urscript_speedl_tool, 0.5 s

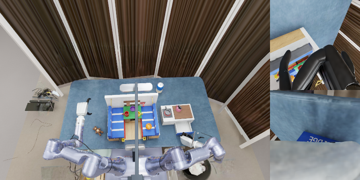R 441 1342 344, 37 75 55, -91 42 4, 17, tips -16 97 116, -32 113 143, -31 77 88, -46 80 76, -61 81 63. L -359 1164 528, 54 70 46, -5 -52 85, 106, tips 27 66 137, 39 160 139, 32 81 73, 48 82 65, 64 82 55. Camera 1389, 0 86 51, 100 0 0

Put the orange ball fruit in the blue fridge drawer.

speedl(in_tool([-0.003, 0.001, -0.003, 0.01, 0.00, 0.01]), a=5) # right
rq_move(147) # right
set_thumb([-0.006, -0.010, 0.017]) # right
set_index([-0.001, 0.018, 0.005]) # right
set_middle([0.000, 0.000, 0.000]) # right
set_ring([0.000, 0.000, 0.000]) # right
set_little([0.000, 0.000, 0.000]) # right
speedl(in_tool([0.000, 0.000, 0.000, 0.00, 0.00, 0.00]), a=5) # left
rq_move(0) # left
set_thumb([0.000, 0.000, 0.000]) # left
set_index([0.000, 0.000, 0.000]) # left
set_middle([0.000, 0.000, 0.000]) # left
set_ring([0.000, 0.000, 0.000]) # left
set_little([0.000, 0.000, 0.000]) # left
